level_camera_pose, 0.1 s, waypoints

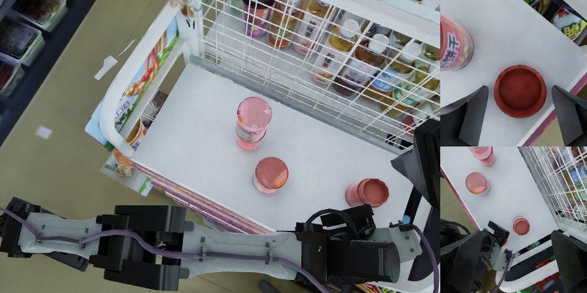R 254 381 117, -35 75 56, 82 -4 57, 86. L 274 714 -1, 69 70 16, 23 0 -97, 81. Camera 732, 0 96 28, 100 0 0
R563595279465575556582496557086 L569678250569570516523500403081

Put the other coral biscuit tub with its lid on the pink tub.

R563595279465575556582495557087 L569678250569570517524500403081
